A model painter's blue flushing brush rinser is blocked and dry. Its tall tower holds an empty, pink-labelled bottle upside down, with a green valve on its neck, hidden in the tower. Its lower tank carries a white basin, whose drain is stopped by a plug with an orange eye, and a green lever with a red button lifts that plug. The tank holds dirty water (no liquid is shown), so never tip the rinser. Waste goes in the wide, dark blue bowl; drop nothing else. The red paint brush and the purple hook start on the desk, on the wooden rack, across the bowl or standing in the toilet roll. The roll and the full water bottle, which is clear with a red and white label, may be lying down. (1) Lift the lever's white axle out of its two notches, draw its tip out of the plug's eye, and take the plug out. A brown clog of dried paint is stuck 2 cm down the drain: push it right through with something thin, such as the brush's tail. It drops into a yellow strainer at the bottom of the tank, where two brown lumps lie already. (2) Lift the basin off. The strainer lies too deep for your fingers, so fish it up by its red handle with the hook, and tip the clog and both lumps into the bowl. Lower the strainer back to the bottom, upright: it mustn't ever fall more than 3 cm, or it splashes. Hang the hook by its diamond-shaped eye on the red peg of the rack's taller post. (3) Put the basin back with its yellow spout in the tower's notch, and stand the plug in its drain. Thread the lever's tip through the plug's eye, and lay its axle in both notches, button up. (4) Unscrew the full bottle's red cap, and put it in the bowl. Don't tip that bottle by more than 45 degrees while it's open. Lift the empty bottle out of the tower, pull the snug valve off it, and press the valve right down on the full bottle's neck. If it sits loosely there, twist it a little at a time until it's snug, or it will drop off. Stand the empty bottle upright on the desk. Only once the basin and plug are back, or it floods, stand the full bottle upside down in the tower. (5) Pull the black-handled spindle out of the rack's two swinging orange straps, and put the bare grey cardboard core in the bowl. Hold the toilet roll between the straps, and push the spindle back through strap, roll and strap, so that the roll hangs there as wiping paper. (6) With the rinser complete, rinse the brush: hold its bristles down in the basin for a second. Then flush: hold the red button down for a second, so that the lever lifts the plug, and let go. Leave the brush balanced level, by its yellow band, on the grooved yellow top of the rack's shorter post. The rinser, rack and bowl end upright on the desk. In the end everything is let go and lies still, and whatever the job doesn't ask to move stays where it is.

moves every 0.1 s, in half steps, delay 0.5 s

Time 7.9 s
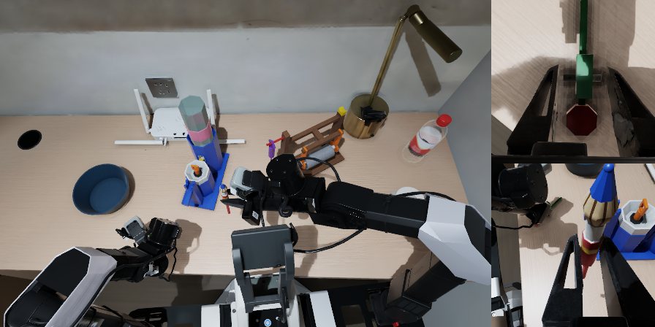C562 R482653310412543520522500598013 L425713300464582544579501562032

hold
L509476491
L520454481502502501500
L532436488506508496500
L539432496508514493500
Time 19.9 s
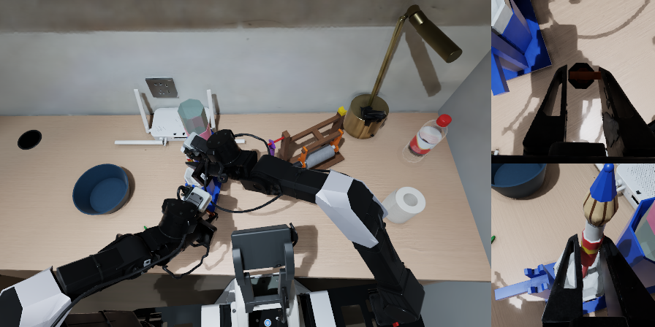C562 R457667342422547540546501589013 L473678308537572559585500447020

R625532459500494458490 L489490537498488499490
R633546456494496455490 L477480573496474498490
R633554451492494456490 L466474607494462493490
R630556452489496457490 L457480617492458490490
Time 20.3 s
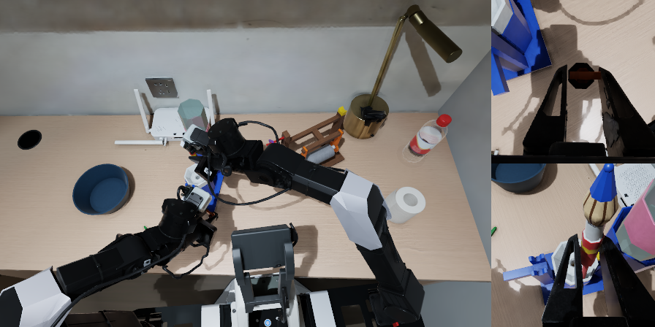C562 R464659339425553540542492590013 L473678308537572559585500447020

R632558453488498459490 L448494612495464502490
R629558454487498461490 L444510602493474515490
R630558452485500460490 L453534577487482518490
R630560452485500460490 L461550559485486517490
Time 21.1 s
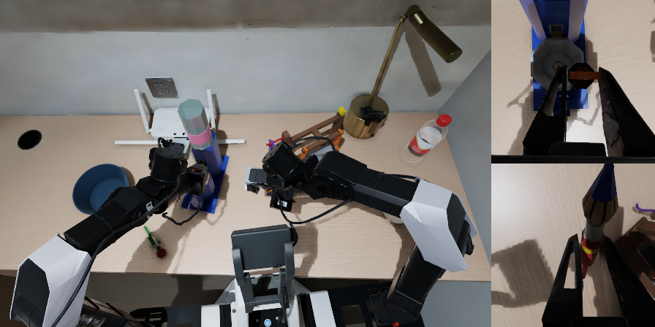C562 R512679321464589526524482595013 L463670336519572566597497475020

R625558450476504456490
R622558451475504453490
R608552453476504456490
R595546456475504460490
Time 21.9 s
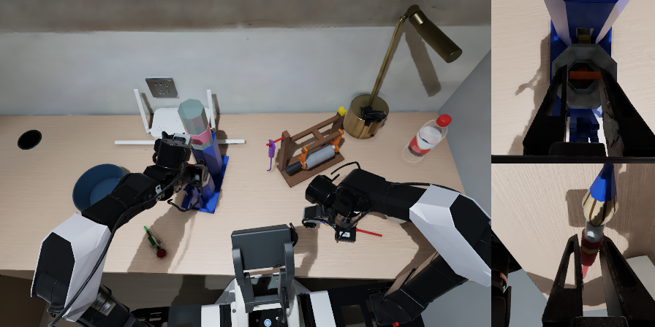C562 R560702303521598500519496598013 L459679341512577562598502479020

R505538498
R505532498
R504516500
R503504499
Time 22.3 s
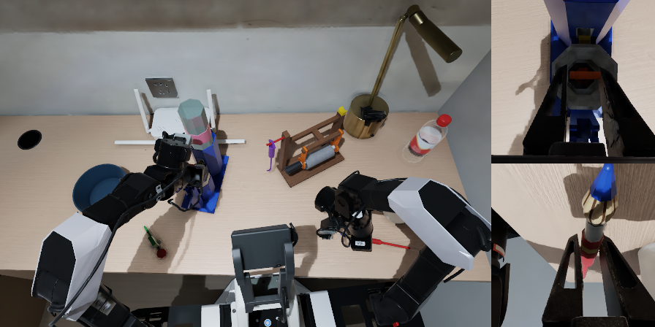C562 R575710297541590485521506598013 L459679341512578562598502479020

R503502499500500500520
R503502499500500500520
R502502501501500498515
R498504504
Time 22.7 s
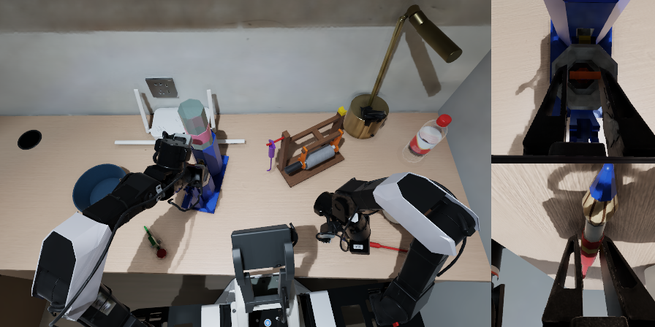C562 R576717296543589484521507597013 L459679341512578562598502479020

R498504504
R498504504
R498504504
R498504504
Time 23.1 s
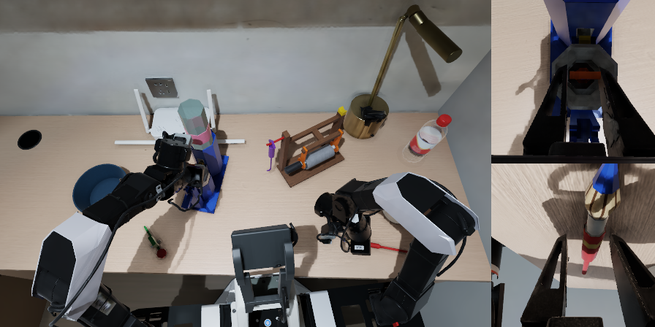C562 R576717295543589484521508597030 L459679341512578562598502479020

R498504504
R498504504
R498504504
R498504504
R498504504
R498504504
R498504504
R490486507 L503504497
R482472509502500501500 L508508497499502497490
R480468510 L508512497
R483472508 L505512498
R487476505 L503514497
R489478504 L501514498
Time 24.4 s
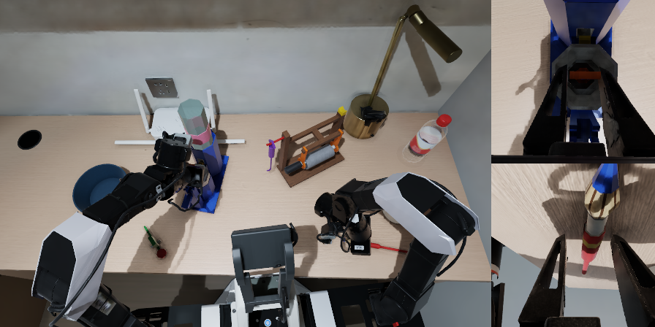C562 R576717295543589484522508597031 L459679342512577562598502479020

R491482505 L501512498
R494486504 L501508498
R494486504 L503510499
R495486502 L503514499
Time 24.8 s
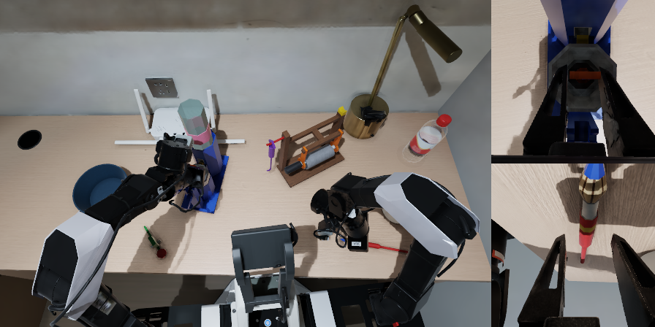C562 R574712297544588483522508597032 L459681341512577562598501479020

R494486504 L501518498
R495490502 L501512498
R497494501 L501506498
L500502500500500500526
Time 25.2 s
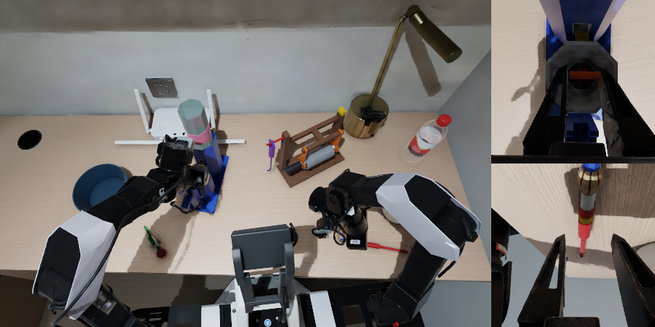C562 R572709297544588484521507597032 L459683341513577562598501479020

L501502498500500500526
L501502498498500499517
hold
hold
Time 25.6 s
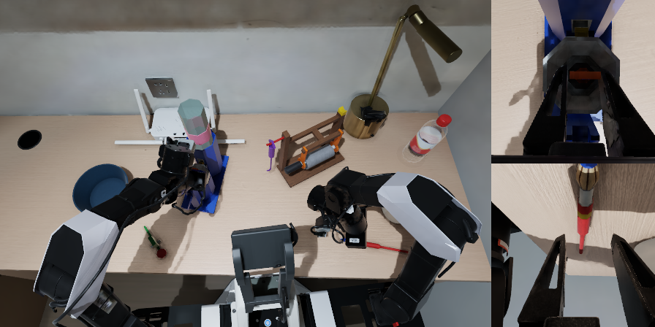C562 R571708298543589484521507597032 L460685341513578562598501479020

hold
hold
hold
hold
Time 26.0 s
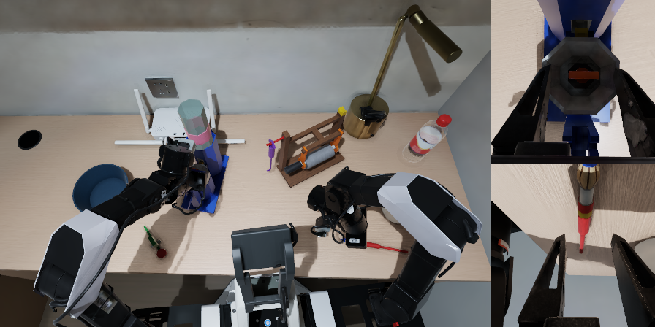C562 R572708298543589484522507597032 L460685341513577562598501479044

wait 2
L498504499500500500540
L497506501497500501540
L498510499496500500527
L499510502496498500508
L499516502
L499518502496498500500
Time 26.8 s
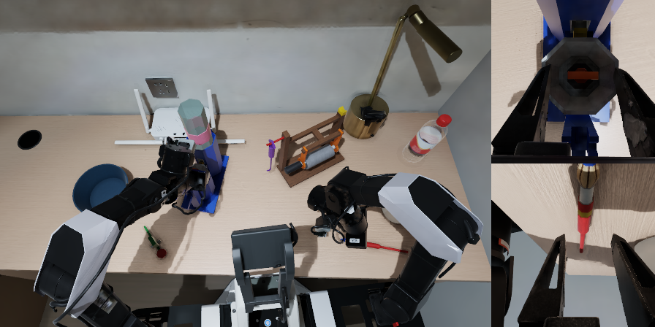C562 R571707298543589484522507597032 L460685341513578562598501478051

L500518500493498501500
L499512502
L499512502496500500500
L500514500
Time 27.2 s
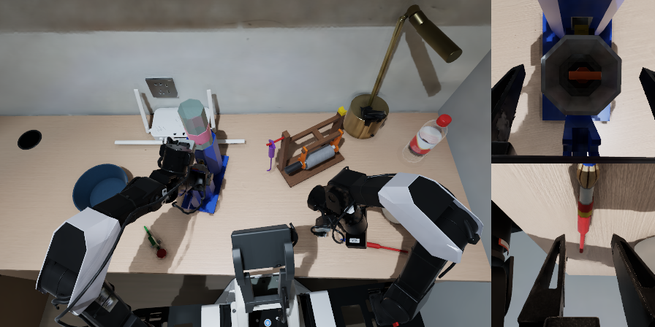C562 R571707298543589484522507597032 L460687341513579560598500479085

L500516500496500500500
L500512500
L499506502
L499502502500498500469
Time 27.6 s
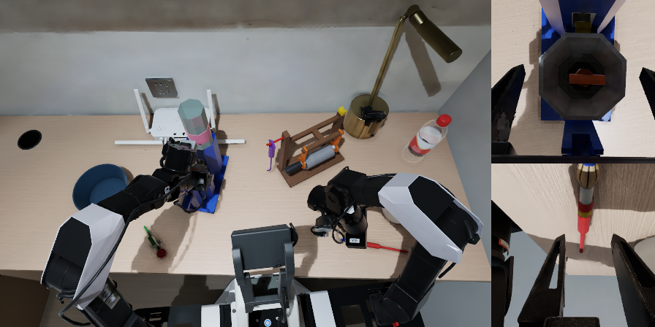C562 R571707298543589484522507597032 L460689342512581558598500480085

L500500500500500500469
L500500500500500500482
L500500500500500500488
L500500500500500500488
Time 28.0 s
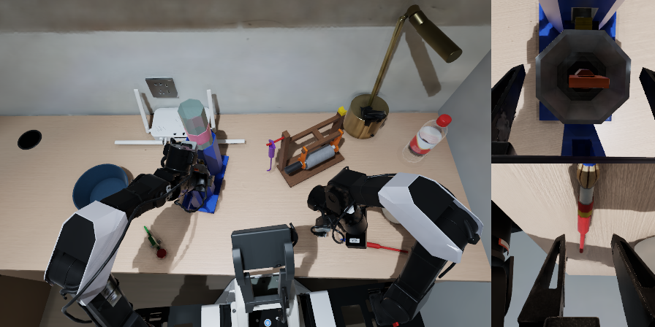C562 R571707298543589484522507597032 L460691342512582556598499479085

L500500500500500500488
hold
hold
hold
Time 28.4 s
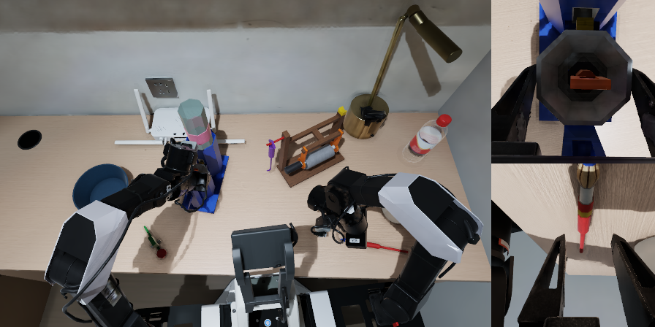C562 R571707298543589484522507597032 L460692342512582556598499480066

hold
L500484500
L501470498
L504456502
L504448502
L501440503507500499490
L499434502507500499490
L463446505509492509490
L429458511514484517490
L401504523508482526490
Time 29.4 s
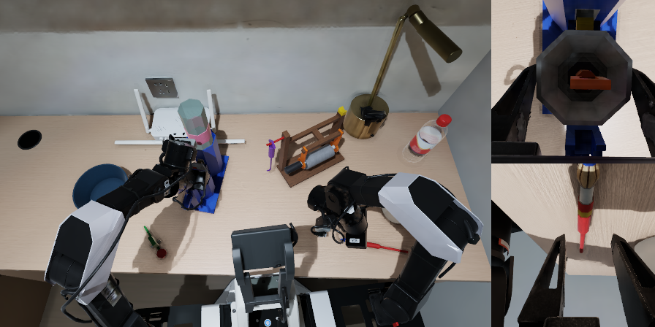C562 R571707298543589484522507597032 L459688341511584553598500480066

L391540535503482532490
L392568542498468514490
L400584544496458494490
L410578537499456484490
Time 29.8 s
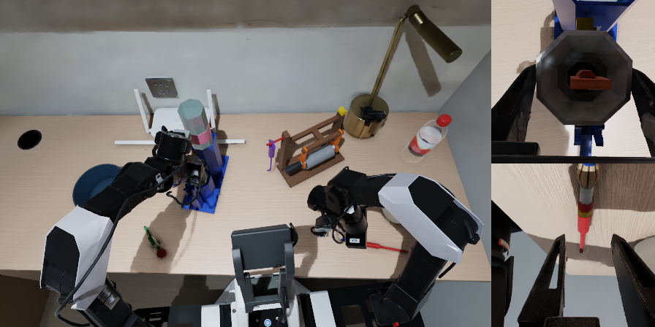C562 R571707298543589484522507597032 L455678342507582557598504483066

L421570532499456482490
L435558525502464481490
L448550522504470482490
L466548511500482491490
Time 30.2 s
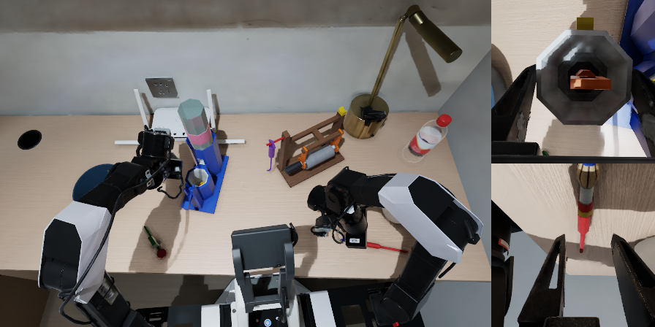C562 R571707298543589484522507597032 L437685349487580559599517499066

L485550504498494499490
L497542501
L498534499
L497518501
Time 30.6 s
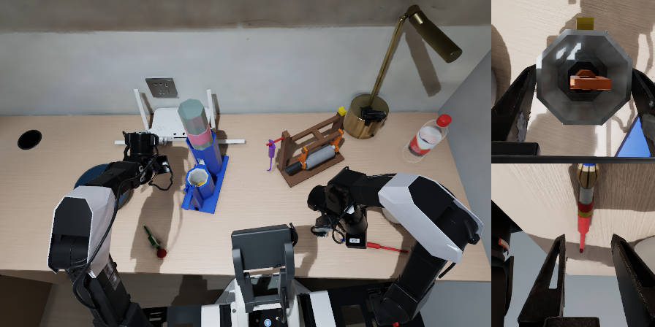C562 R571707298543589484522507597032 L424698355483582555597503525066

L499506502
L500502500502500501518
L500500500500500500518
L500500500500500500513
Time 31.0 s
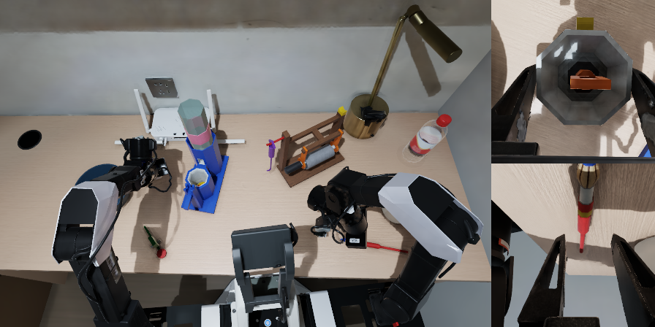C562 R571707298543589484522507597032 L421706355482582554595501530066

hold
hold
hold
hold
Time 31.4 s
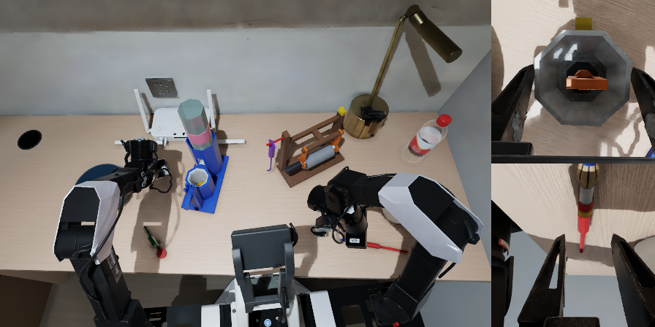C562 R571707298543589484522507597032 L421707356482582555595500530076

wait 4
R486494511516504512500 L504482486
R473490525531506523500 L510462474
R458480538544508534500 L513450473
R451474543549512538500 L513446477
R441466552552514544500 L510460483
R436462556553514547500 L507470490
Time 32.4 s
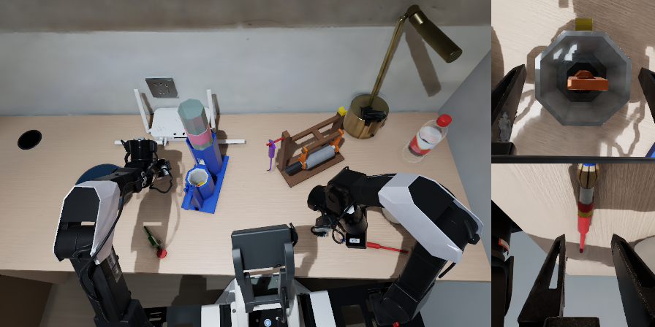C562 R571707298542589485522505597032 L421707356482582554595500530083

R430458560550516550500 L505484494
R426456560548518553500 L503490497
R419450566546522557500 L503494499
R418446568544522558500 L502496501
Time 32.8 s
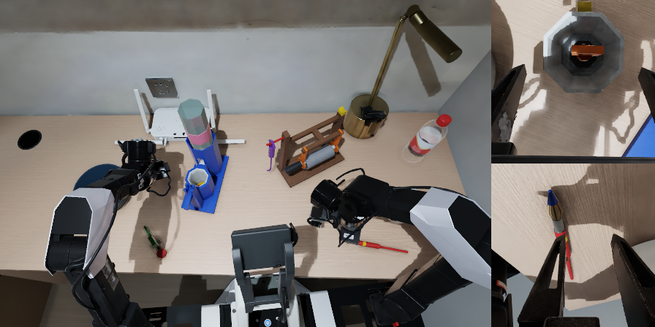C562 R562703306520597511531483593032 L422701351482582554595501530083

R412444571540522561500 L502496501
R409446572538524562500
R416452567530522558500
R422462559524518553500
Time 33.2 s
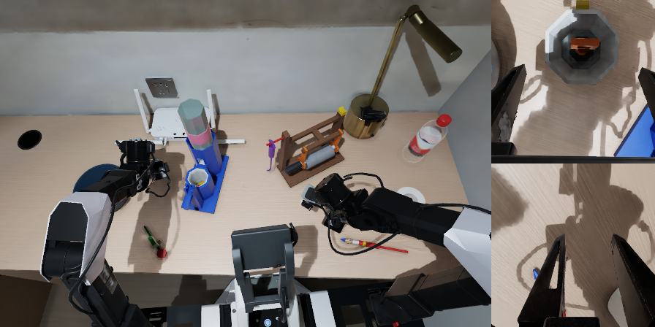C562 R547694319489589545553467578032 L423698350482582554595501530083

R437470550519514544500
R448480542516510536500
R467490529511508525500
R478498519506506516500
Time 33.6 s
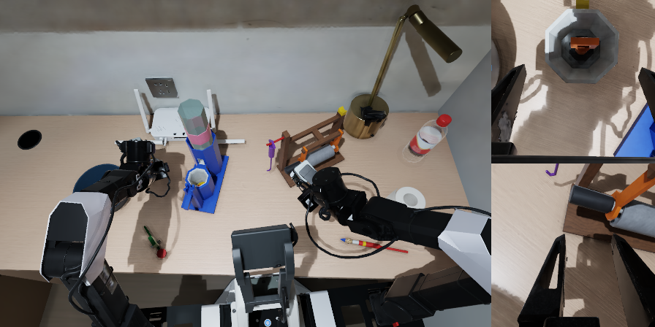C562 R530681334465561571578477558032 L423698350482582554595500530083

R490500508503502508500
R495504502
R498506499
R500504500
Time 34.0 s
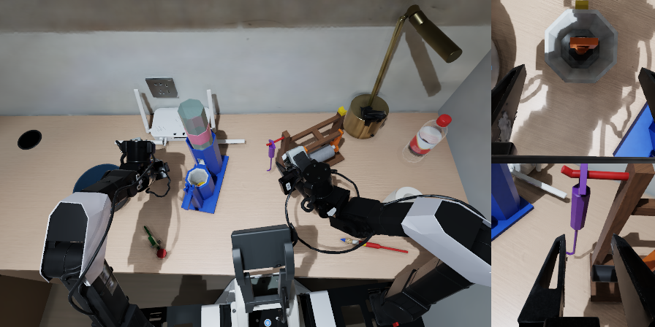C562 R518674344457538582588496548032 L423698350482582555595500530083

R500506500
R500506500
R498504499
hold
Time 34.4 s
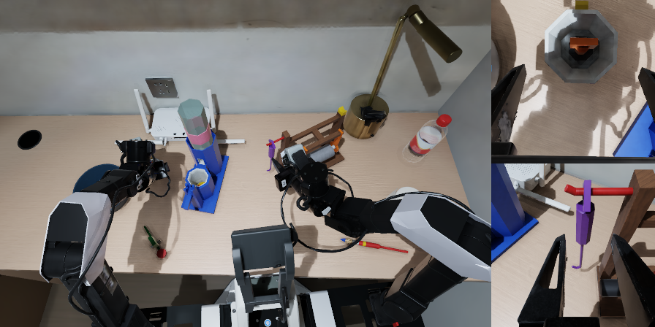C562 R516673345457534584589500546032 L423698350482582555595500530083

hold
hold
R492506516504500502500
R487510527509500504500
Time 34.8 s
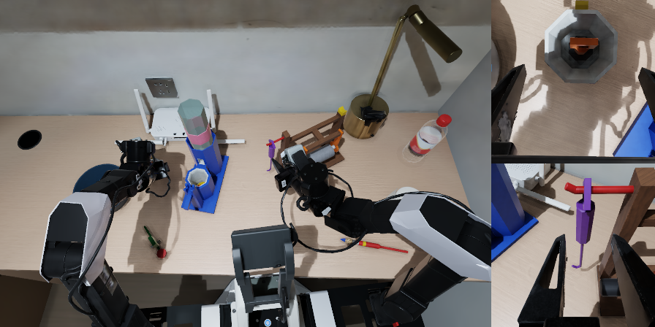C562 R516674345457534584589500546032 L423698350482582555595500530083

R489514524506500501500
R493514521506502501500
R492508518507502503500
R492510516
R497508512503500499500
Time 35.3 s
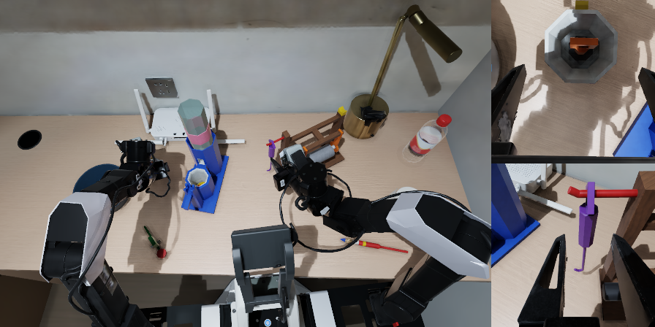C562 R514674347456531584588501547032 L423698350482582555595500530083

R496502514505500503500
R495502515505500503500
R493506515504500502500
R494504513504500502500
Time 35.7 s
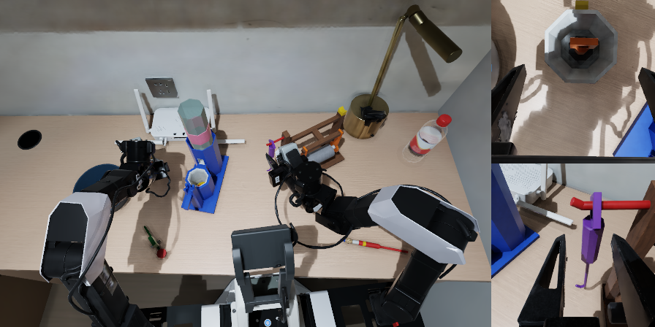C562 R512676350456527586589500546032 L423698350482582555595500530083

R496500509
R500498504
R501496503503500499475
R501496503503500499475
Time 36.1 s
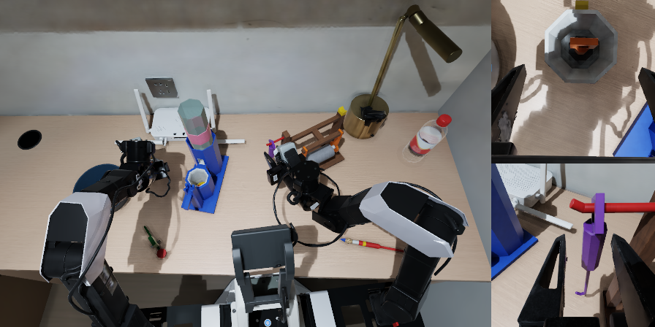C562 R511677353455524586589500546032 L423698350482582555595500530083

R501498503500500500488
R501500503500500500492
R501498503500500500492
R500500500500500500492
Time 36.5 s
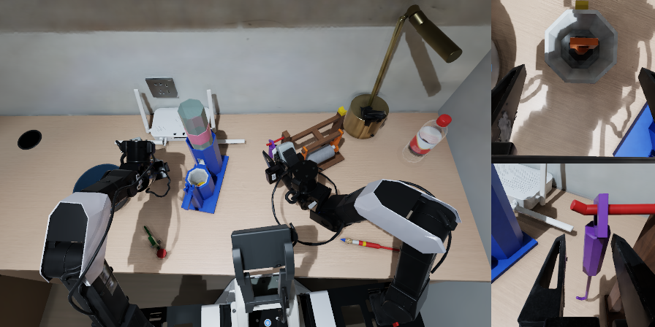C562 R510678354455523586589500546026 L423698350482582555595500530083

hold
hold
hold
hold
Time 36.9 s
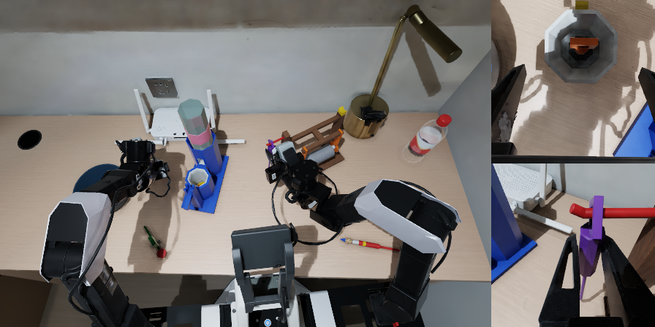C562 R510677354455522587589500546016 L423698350482582555595500530083

R497492497499500497490 L524478487514504498493
R494484495498498495490 L547456475529508496493
R488484492 L570432458542516491487
R485484491 L582416452549522490490
R479490488 L586416443550528492487
R478494490 L590418440551532495491
R478496490 L585434436545536503495
R478500490 L579446435539540511500
